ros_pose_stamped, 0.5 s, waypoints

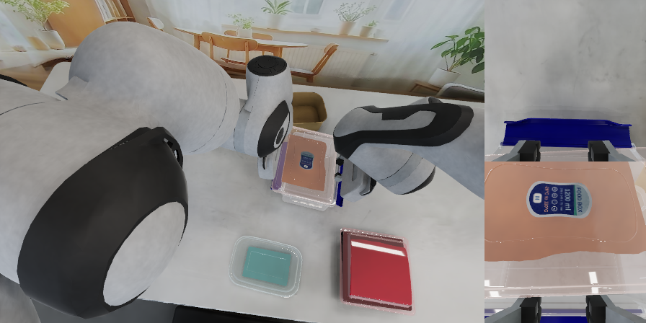R 541 -189 84, 4 37 -93, 100 -9 1, 33. L 552 -24 101, -1 -16 -99, 100 -8 0, 35. Camera 137 2 768, 49 7 -87, 16 -99 1
right_pose: {position: {x: 0.5413, y: -0.1890, z: 0.0842}, orientation: {x: -0.725, y: -0.662, z: -0.143, w: 0.126}}
right_gripper: {position: 0.0330}
left_pose: {position: {x: 0.5523, y: -0.0239, z: 0.1014}, orientation: {x: 0.731, y: 0.677, z: -0.056, w: 0.054}}
left_gripper: {position: 0.0348}

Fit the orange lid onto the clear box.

right_pose: {position: {x: 0.5360, y: -0.1949, z: 0.0920}, orientation: {x: -0.727, y: -0.655, z: -0.154, w: 0.138}}
right_gripper: {position: 0.0347}
left_pose: {position: {x: 0.5514, y: -0.0501, z: 0.0896}, orientation: {x: 0.739, y: 0.668, z: -0.066, w: 0.057}}
left_gripper: {position: 0.0350}
